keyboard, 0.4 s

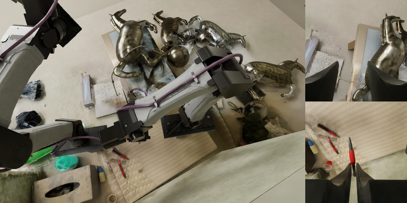R -53 649 122, -4 97 26, 100 3 7, 7. L -296 464 470, -23 54 81, 78 -39 48, 47. Camera 946, 0 93 38, 100 0 0

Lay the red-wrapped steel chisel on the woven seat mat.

R> a7 f26 s32 q11 l1 x7
